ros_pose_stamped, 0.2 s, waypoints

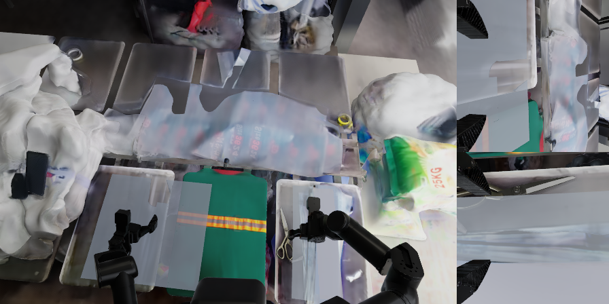R 360 -336 51, 4 0 -100, -15 -99 0, 94. L 470 342 127, 77 -20 -60, -22 -97 3, 105. Camera 39 8 1425, 48 -2 -88, -3 -100 1
right_pose: {position: {x: 0.3597, y: -0.3362, z: 0.0509}, orientation: {x: 0.997, y: -0.073, z: 0.019, w: 0.000}}
right_gripper: {position: 0.0937}
left_pose: {position: {x: 0.4700, y: 0.3417, z: 0.1274}, orientation: {x: 0.890, y: -0.093, z: 0.441, w: 0.065}}
left_gripper: {position: 0.1052}

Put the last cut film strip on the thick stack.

right_pose: {position: {x: 0.3594, y: -0.3560, z: 0.0528}, orientation: {x: 0.997, y: -0.072, z: 0.022, w: -0.001}}
right_gripper: {position: 0.0832}
